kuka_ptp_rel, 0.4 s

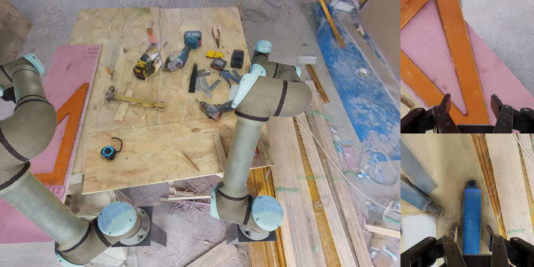R joints 73 -47 78 -121 -90 -180, 729 -351 1, 0 0 -100, -29 -96 0, 48. L joints 124 -60 73 -103 -91 76, 504 756 169, 0 0 -100, 67 74 0, 67. Camera -139 -20 1036, 49 -2 -87, -4 -100 0

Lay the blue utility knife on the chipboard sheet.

R: PTP_REL {A1 0.00, A2 -0.01, A3 -0.01, A4 0.06, A5 0.00, A6 -0.56}
R: GRIP(7.9)
L: GRIP(66.2)
